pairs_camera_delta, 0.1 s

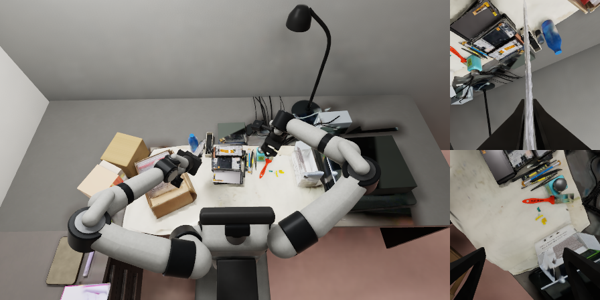R 199 -13 1066, -7 47 88, 52 -74 43, 89. L -131 34 1053, 18 -17 97, -86 -50 7, 10. Camera 1226, -1 -52 -85

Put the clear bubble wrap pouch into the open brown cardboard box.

R: position x=+0 y=+0 z=+0 grip=+1 | L: position x=-44 y=+21 z=-16 rotation rx=-0.7 ry=+1.2 rz=-1.9 grip=-10
